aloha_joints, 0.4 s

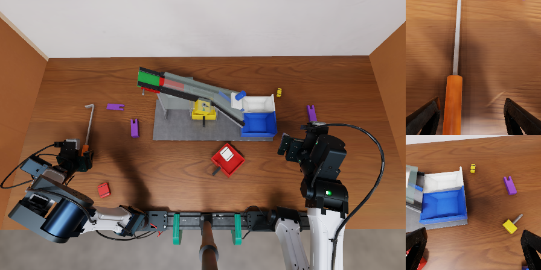R joints -10 46 46 -41 0 0, 259 -295 237, 75 -13 -65, -18 -98 0, 96. L joints 61 100 47 -12 39 54, 259 499 54, 70 -2 -71, -3 -100 0, 64. Camera 49 9 891, 32 1 -95, 0 -100 -1
[1.063, 1.749, 0.813, -0.214, 0.675, 0.938, 0.67, -0.180, 0.796, 0.805, -0.722, -0.008, 0.002, 1.00]

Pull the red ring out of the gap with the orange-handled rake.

[1.095, 1.794, 0.861, -0.177, 0.720, 0.940, 0.68, -0.180, 0.796, 0.805, -0.722, -0.008, 0.002, 1.00]
